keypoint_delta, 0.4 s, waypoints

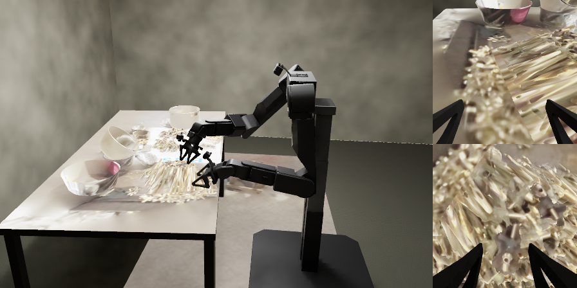R -153 724 1757, -42 83 -36, -64 1 77, 55. L -86 743 1583, -91 39 15, 16 -1 99, 99. Camera 819, 0 34 94, 100 0 0

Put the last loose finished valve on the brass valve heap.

R536448534502499495496499502
